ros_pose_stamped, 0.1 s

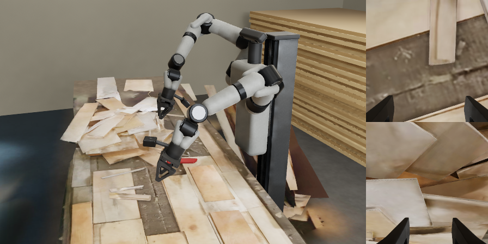R 379 -127 139, 32 -6 -94, 19 98 0, 32. L 539 371 107, 45 -22 -87, -43 -90 0, 53. Camera 919 1637 781, -32 -88 -34, -94 34 0
right_pose: {position: {x: 0.3794, y: -0.1272, z: 0.1393}, orientation: {x: 0.095, y: 0.981, z: -0.017, w: 0.167}}
right_gripper: {position: 0.0323}
left_pose: {position: {x: 0.5387, y: 0.3710, z: 0.1070}, orientation: {x: 0.942, y: -0.214, z: 0.251, w: 0.058}}
left_gripper: {position: 0.0528}

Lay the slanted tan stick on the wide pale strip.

right_pose: {position: {x: 0.3685, y: -0.1468, z: 0.1415}, orientation: {x: 0.115, y: 0.978, z: -0.019, w: 0.172}}
right_gripper: {position: 0.0333}
left_pose: {position: {x: 0.5388, y: 0.3708, z: 0.1070}, orientation: {x: 0.942, y: -0.214, z: 0.251, w: 0.058}}
left_gripper: {position: 0.0536}
